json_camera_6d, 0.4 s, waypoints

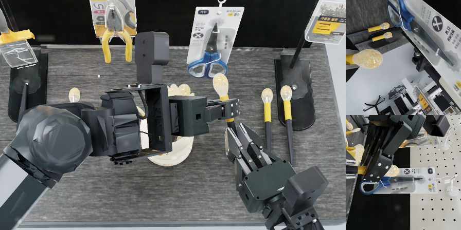R 106 36 758, -43 -78 46, 90 -34 26, 13. L 89 -13 755, 77 -13 62, 63 6 -77, 13. Camera 875, 3 -47 -88
{"right": {"position": [0.106, 0.036, 0.758], "rotation": [0.048, -0.525, -0.850, 0.901, -0.344, 0.263], "gripper": 0.013}, "left": {"position": [0.089, -0.013, 0.755], "rotation": [-0.065, -0.989, -0.133, 0.631, 0.062, -0.774], "gripper": 0.013}}

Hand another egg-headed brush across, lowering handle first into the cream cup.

{"right": {"position": [0.105, 0.036, 0.757], "rotation": [0.049, -0.526, -0.849, 0.901, -0.344, 0.265], "gripper": 0.026}, "left": {"position": [0.089, -0.012, 0.756], "rotation": [-0.064, -0.989, -0.133, 0.630, 0.063, -0.774], "gripper": 0.000}}
